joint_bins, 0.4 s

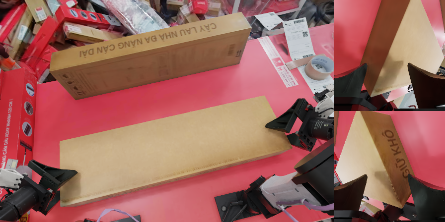R joints -67 88 52 -61 -45 -30, 171 -350 79, 61 36 -70, -40 -63 -67, 87. L joints 64 75 42 -60 44 26, 162 303 80, 61 -35 -71, 39 -64 66, 87. Camera 5 -4 701, 45 -4 -89, -21 -98 -6

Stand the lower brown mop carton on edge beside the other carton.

132 127 136 126 124 131 255 124 127 135 128 132 125 255
